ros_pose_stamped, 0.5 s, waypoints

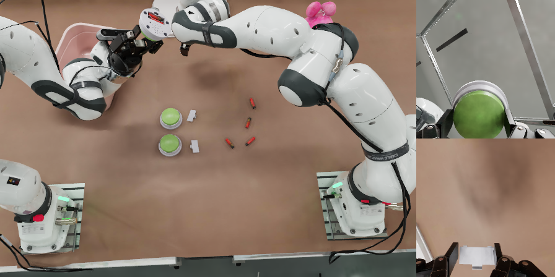R 565 29 111, 5 13 -99, -96 27 -2, 48. L 343 105 478, 1 -62 78, -39 72 57, 66. Camera -272 -23 1195, 39 -1 -92, -5 -100 -1
right_pose: {position: {x: 0.5649, y: 0.0288, z: 0.1112}, orientation: {x: -0.602, y: 0.795, z: 0.037, w: 0.062}}
right_gripper: {position: 0.0479}
left_pose: {position: {x: 0.3426, y: 0.1050, z: 0.4779}, orientation: {x: 0.322, y: -0.061, z: 0.187, w: 0.926}}
left_gripper: {position: 0.0664}

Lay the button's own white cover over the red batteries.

right_pose: {position: {x: 0.5142, y: -0.0318, z: 0.2838}, orientation: {x: -0.883, y: 0.464, z: 0.006, w: 0.070}}
right_gripper: {position: 0.0077}
left_pose: {position: {x: 0.3278, y: 0.1031, z: 0.4739}, orientation: {x: 0.297, y: -0.019, z: 0.074, w: 0.952}}
left_gripper: {position: 0.0275}
